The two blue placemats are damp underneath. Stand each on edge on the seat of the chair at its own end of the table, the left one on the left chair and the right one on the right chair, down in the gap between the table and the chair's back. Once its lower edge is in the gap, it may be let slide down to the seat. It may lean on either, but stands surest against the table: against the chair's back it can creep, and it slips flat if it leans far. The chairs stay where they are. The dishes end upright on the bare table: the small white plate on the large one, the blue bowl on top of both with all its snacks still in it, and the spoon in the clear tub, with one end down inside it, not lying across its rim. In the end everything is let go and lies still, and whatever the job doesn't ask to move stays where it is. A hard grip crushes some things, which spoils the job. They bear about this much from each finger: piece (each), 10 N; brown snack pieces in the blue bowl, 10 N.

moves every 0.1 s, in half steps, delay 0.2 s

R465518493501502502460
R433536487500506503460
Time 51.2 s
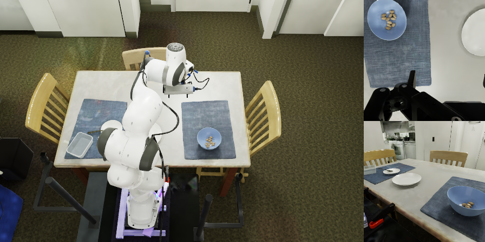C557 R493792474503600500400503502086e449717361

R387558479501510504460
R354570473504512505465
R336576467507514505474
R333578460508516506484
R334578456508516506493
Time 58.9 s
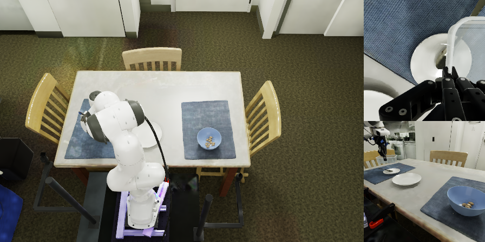C557 R389861480492599513442485580003e435723396

R615508612494562500497
R615510615494560500497
R615512615493560501497
R614512616493560501497
R615512617496562501497
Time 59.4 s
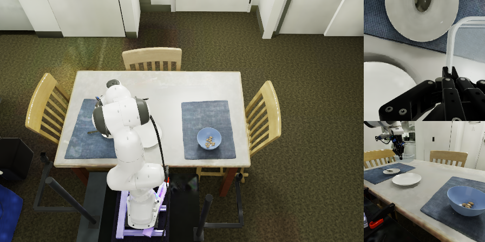C557 R414861502498599515482485597003e439726405

R613512619496562501497
R612514617496562501497
R593538602494556502497
R576560588494550502497
R543582558494536502497
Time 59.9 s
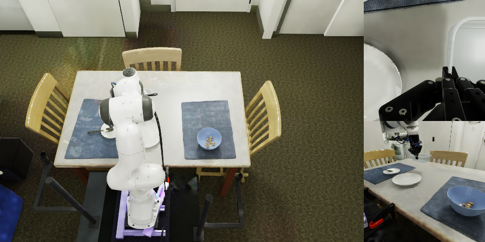C557 R435861521503599515517485597003e442732415

R517596535494528502497
R499596520495520504497
R492592515498516504497
R492572512500510503497
R494554511500508503497
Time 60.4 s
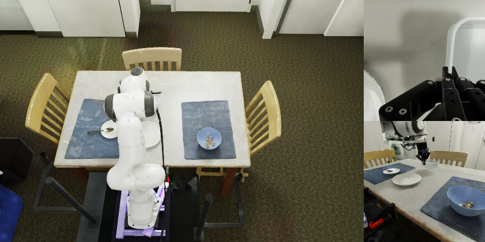C557 R441876527506599512534487593003e442741426

R494534511
R494520511
R494512508
R495508507
R494506505
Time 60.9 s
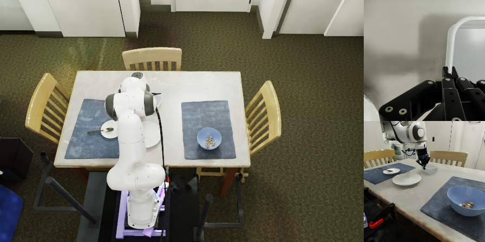C557 R441883528506599512536487592003e441746430

R494506505
R493506504
R493506504
R494506502
R496506501
R498506501
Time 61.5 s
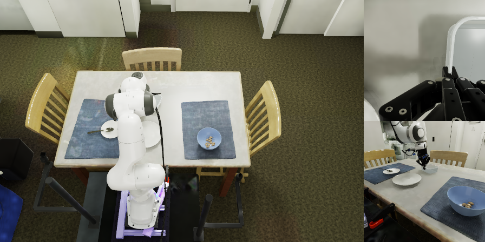C557 R440883528505599512538487592003e441746430

R500504500
R502504499
R502504499
R500504497
R500504497
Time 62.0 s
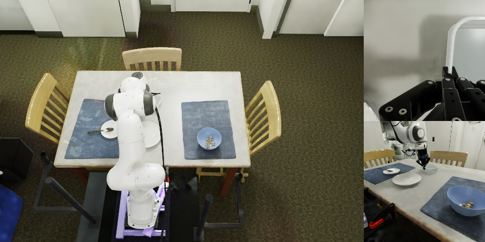C557 R440884529505599512538487591003e441747431

hold
hold
hold
hold
hold
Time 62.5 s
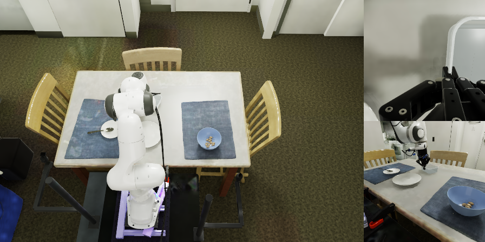C557 R440884529505599512538487592003e441747431

R500502497500500500527
R500502497500500500527
R500500497500500500525
R500492503500500500516
R498454501503500500507
R496422498
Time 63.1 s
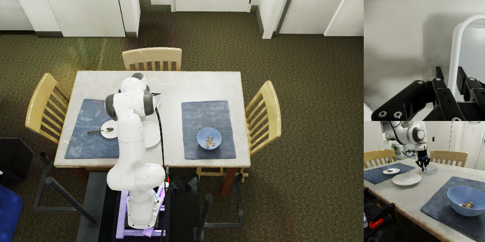C557 R440886527505599511537488592030e440747431

R469396474500494500500
R442380445497488500500
R403400407492478499500
R375426378490470501500
R362454363489464499500
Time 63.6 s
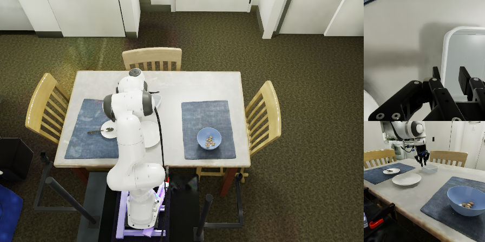C557 R430872526504599513531487594030e438740424

R363472357489460499500
R367480359487460498500
R374480363489458496500
R376480369490458495500
R379478372490458495500
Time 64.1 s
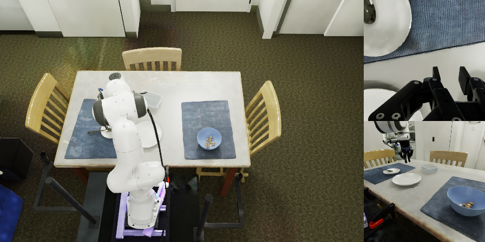C557 R403869506499600507509493599030e432733415

R388478380490460495500
R399480389492462494500
R420480408495468494500
R438482422495472494500
R466484442498480494500
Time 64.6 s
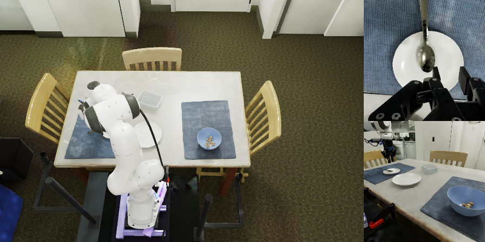C557 R377869486498600501485498599030e427730409

R485484458498484494500
R503486473500490494500
R514484483500494494500
R519484486500496494500
R521484487500498494500
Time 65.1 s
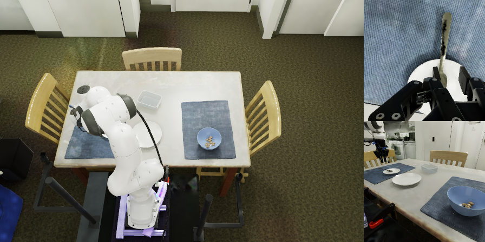C557 R369869480497600500476500597030e425730407

R521484487500498494500
R521484487500498494500
R518486490
R515490493
R510494496
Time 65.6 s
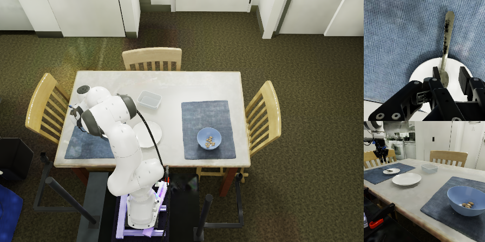C557 R371867479499600500475500597030e425729406

hold
hold
R496504501
R494504502
R494504502
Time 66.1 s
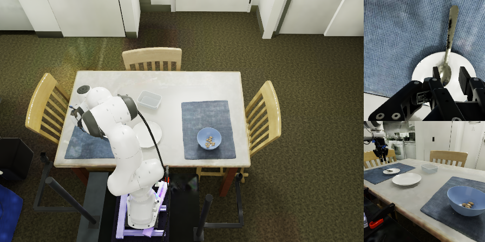C557 R372866478500600500474500597030e426728404

R495504504
R497504503
R497504503
R497504503
R497504503
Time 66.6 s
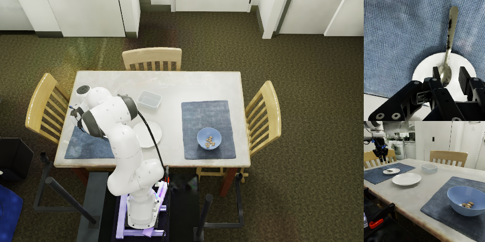C557 R372866478500600500475500597030e426728404

R497504503
R497502505
R497502505
R497500505
R497500505
R498500504
hold
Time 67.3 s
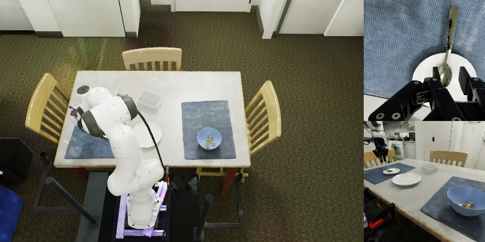C557 R372867478500600500475500597030e426728405

hold
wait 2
R486528502500506500500
R470558505500512500500
R458582507500514500500
R454598508500514500500
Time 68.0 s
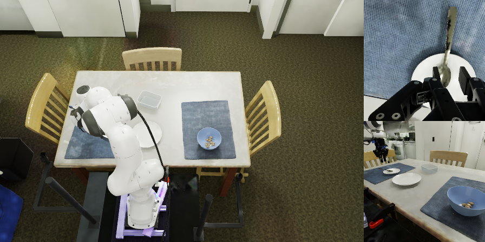C557 R371868479500600500477500597030e425730407

R465594509500510500500
R478584511502506499500
R489560512
R495540512
R495522510
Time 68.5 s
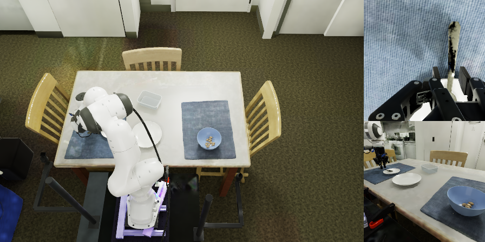C557 R366885479501600498483502598030e419737415

R495512510
R495506507
R497504505
R497502503
hold
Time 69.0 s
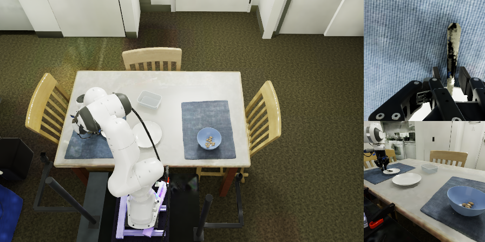C557 R365888479501600499483502599030e417740418

hold
hold
hold
hold
hold
hold
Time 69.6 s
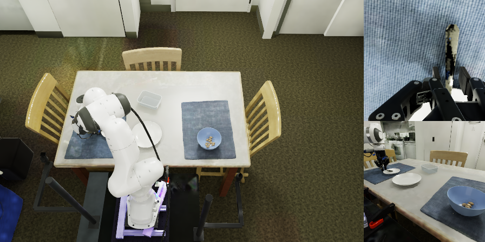C557 R365888480501600500483500599030e417740417

hold
R502472499
R502446499
R504408499
R509378498498498501500
R520378499497482500500
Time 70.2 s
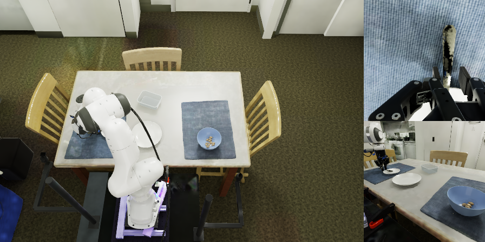C557 R365883482500600502483498599030e418738415

R530390498496466501500
R534426494493458501500
R535456491491458502500
R528478486491468502500
R520488483491474502500
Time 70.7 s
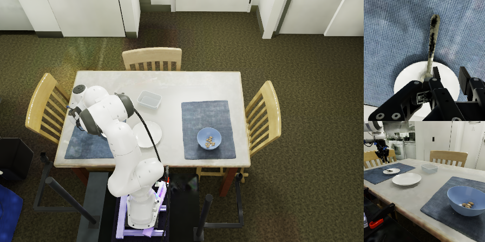C557 R368868486501600504466497594030e422732409

R511490480491484502500
R506488479491490502500
R504488478491492502500
R504488478491494502500
R504486480493496504500
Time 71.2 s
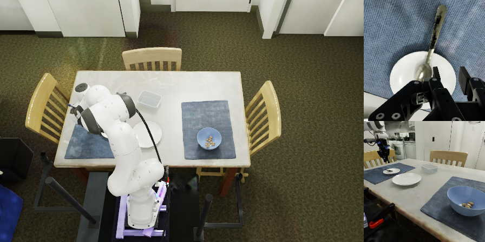C557 R369868486501600503459498591030e424731409

R505486485494496502500
R505488488
R503494492
R500498494
hold
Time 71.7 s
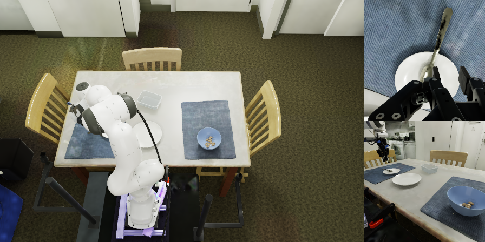C557 R370866484500600500457500590030e425730408

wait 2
R498502504
R498502504
R498502504
R498502504
R498502504
R498502504
R498502504
R498502504
R498502504
R498502504
R498502504
R498502504
R498502504
R490524498500516500500
R482544489500532500500
R473570481500548500500
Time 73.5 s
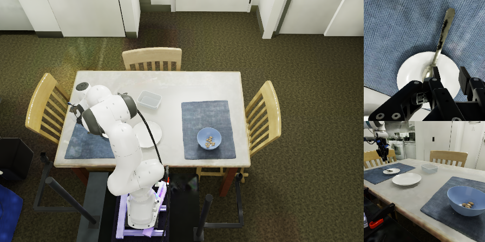C557 R370867483500600499460501592030e424731409

R466586476500556500500
R469586479502546499500
R477580486503534500500
R486564496503520500500
R494552502503512500500
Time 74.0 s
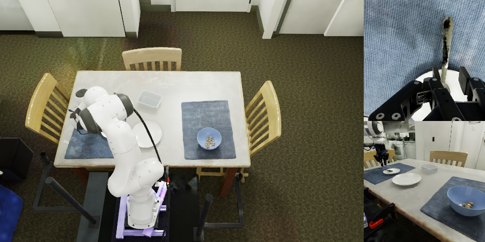C557 R366880479500600499484501599030e420735413

R495534507503508500500
R494522505
R493514504
R491510502
R493506501
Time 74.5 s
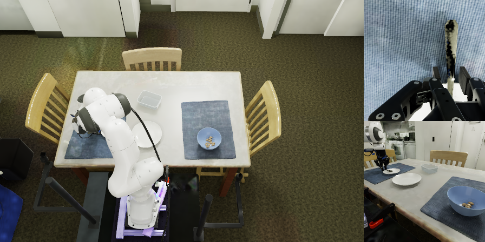C557 R366887479500600499488501599030e417739416

R493506501
R494504500
R494504500
R494502500
R494502500
R494502500
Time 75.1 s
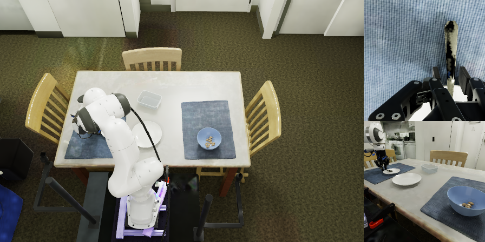C557 R366888480499600499489501599030e416740417

hold
hold
hold
R503500503
R503500503
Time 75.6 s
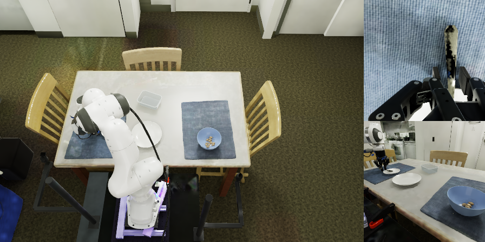C557 R365888479499600500490500599030e416740416

hold
hold
hold
R500500500500500500470
R500500500500500500470
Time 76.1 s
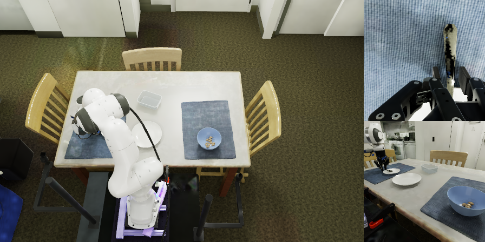C557 R365888480500600500489500599028e416740416

R500500500500500500473
R500500500500500500483
R500498500500500500489
R500498500500500500489
R503462500500500500489
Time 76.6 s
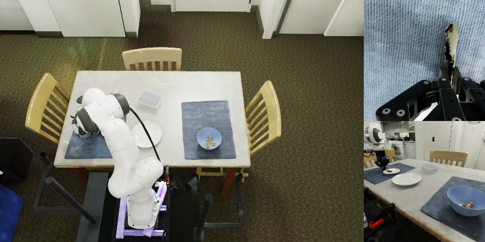C557 R365888480500600500489500599011e416739416

R504426502
R523390517500504503490
R546362529498508504490
R579374551497514508490
R602398563496516514490
R615440572496518517490
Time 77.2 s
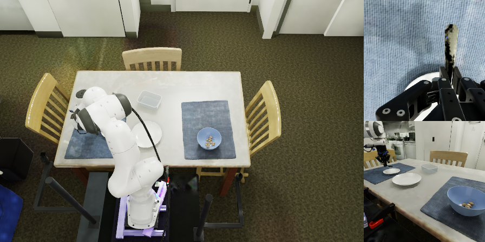C557 R369874487499600503494497600011e421735413

R621472575494518518490
R619492577494518518490
R612498586496518520490
R604500592499518520490
R601504598500520521490
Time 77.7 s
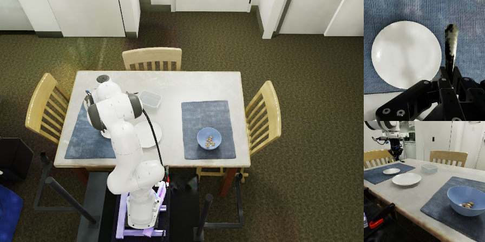C557 R393866504491599504509497600011e431732413

R599506602500520521490
R598506603500518521490
R597506606498518523490
R597506606498518523490
R588504601498516523490
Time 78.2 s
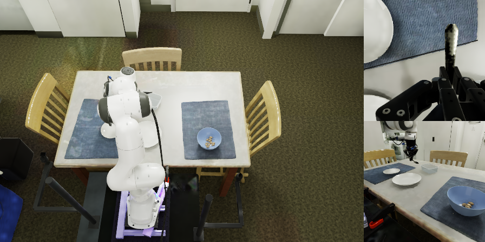C557 R416867523483598509525496597011e439737421

R580504595500514521490
R559502581500512518490
R545502570500508518490
R523500551500504516490
R509498537499500514490
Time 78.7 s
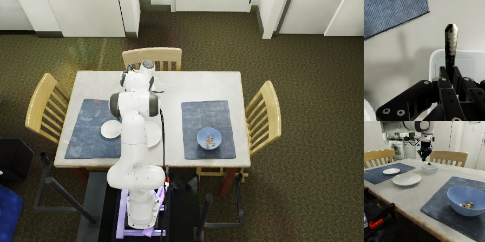C557 R435868540476596512538498592011e447745430

R496494522499498511490
R488492510499496511490
R485492505501496510490
R484490500499496508490
R486490499499496508490
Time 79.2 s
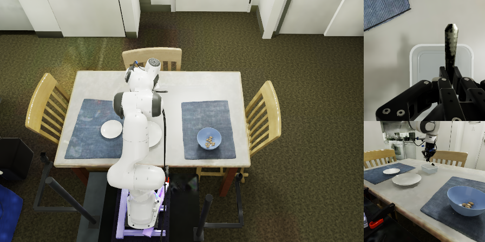C557 R437869543475596513540498592011e449749432

R486490499499496508490
R489492499501496507490
R492494499
R496498498
hold
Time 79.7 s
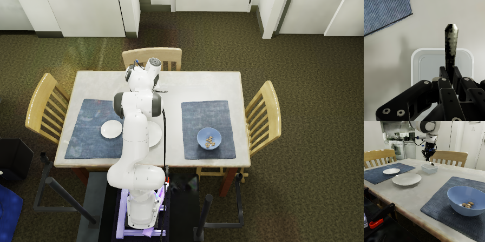C557 R436868544471595513539499592011e449749432

hold
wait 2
R502524499
R502548499
R502570499
R500584503
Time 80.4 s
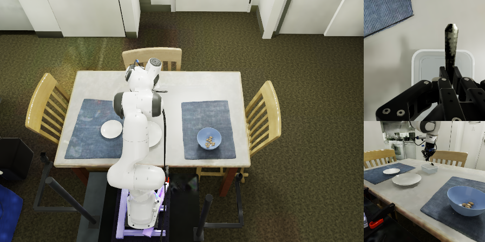C557 R436869543470595512538500592011e449750433

R499572508
R499556511
R500534516
R500520516
R500510516
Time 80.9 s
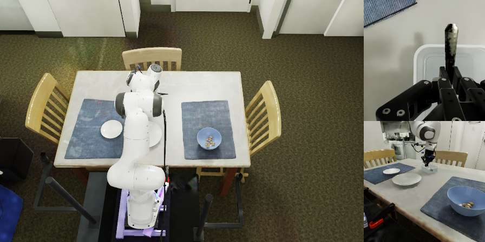C557 R435881541470595510538502593011e449754436

R502508514
R501506513
R501506513
R501506513
R499506511
R499506508
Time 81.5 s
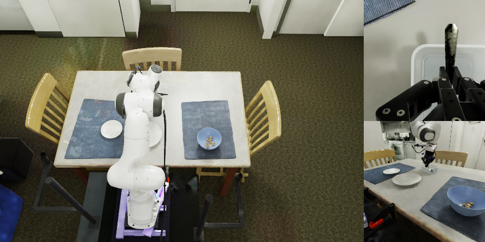C557 R436882542470595511538501592011e449756437

R500506506
R501502504
hold
hold
hold
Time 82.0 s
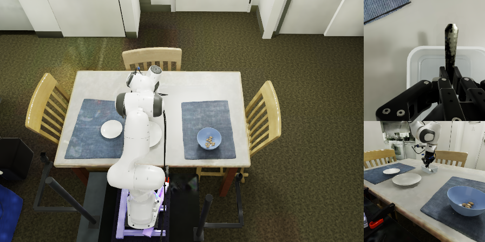C557 R436883543471595513538500592011e449756438

hold
hold
R499500498497500500515
R500500497497500500515
R500500497497500500515
R499500496497500500507
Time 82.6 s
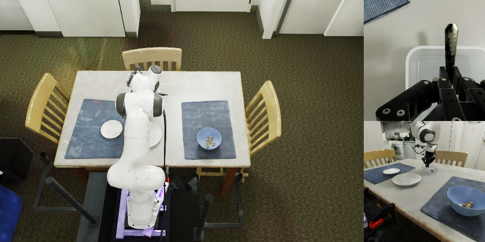C557 R436883544471595513538499592019e449756438

R503470495
R505442493
R499402480496500501500
R491370465493502501500
R467366431471506506500
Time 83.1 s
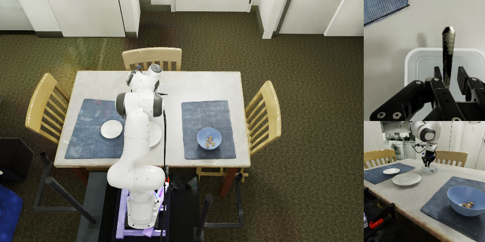C557 R435879545470594513538500593026e449754436

R445376397451512511500
R432414376434516515500
R429448376424518516500
R430478383418520515500
R428496393417520517500
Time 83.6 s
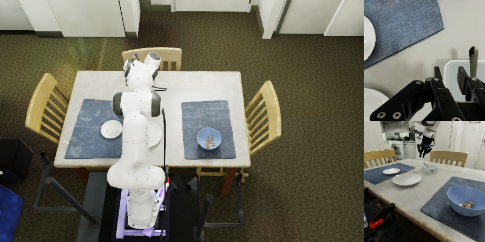C557 R424858530459590487539530587026e448747431

R422518401416522520500
R417536405416522520500
R424564415427518516500
R430582426438516514500
R448586447455512510500
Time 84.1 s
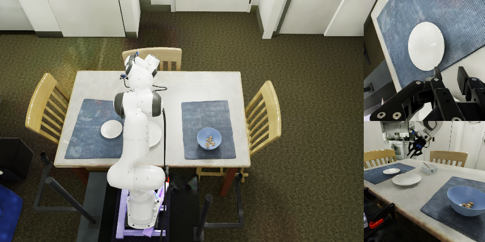C557 R410859508445567451539573556026e449755437

R463580463467510505500
R479556479480508501500
R486534491486506499500
R493512498492506497500
R497500503493504495500
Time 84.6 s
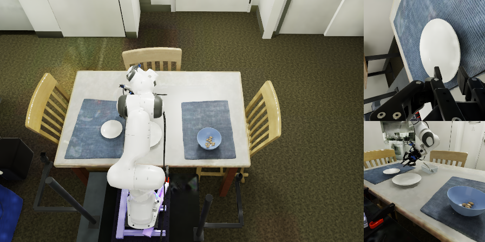C557 R402875499439553441536585540026e449767443

R498496501495504494500
R498496501493504495500
R499496498493504495500
R500498497493504495500
R499498498495502497500
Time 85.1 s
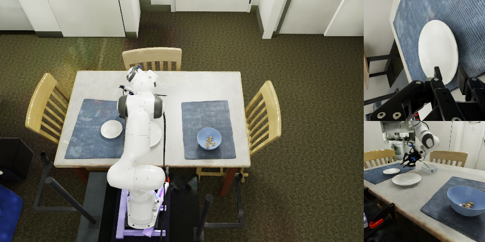C557 R402875500439553441536585539026e449768444

hold
hold
hold
hold
hold
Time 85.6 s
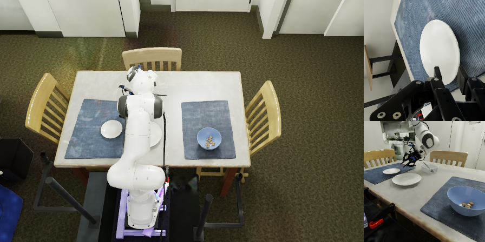C557 R402875499439553441538585536026e449769444

R499506498
R496512495
R495516494
R492520494
R492522494
R490522495
R492524497
